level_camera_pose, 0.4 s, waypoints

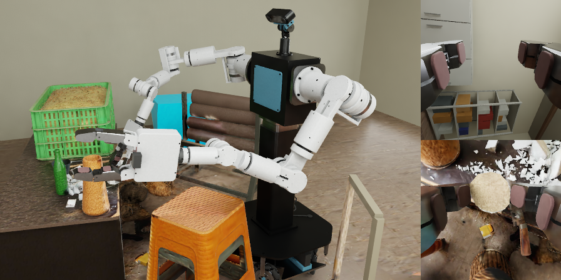R -464 852 1816, -43 86 -27, -55 -1 84, 57. L -362 428 1051, -93 -13 -34, 14 -99 0, 101. Base. Camera 926, 0 34 94, 100 0 0
R384713704457586473445499584057 L410607513407487466514401500101 B500500500

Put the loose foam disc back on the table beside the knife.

R383724701457586473445499584056 L409607513407487466514401500101
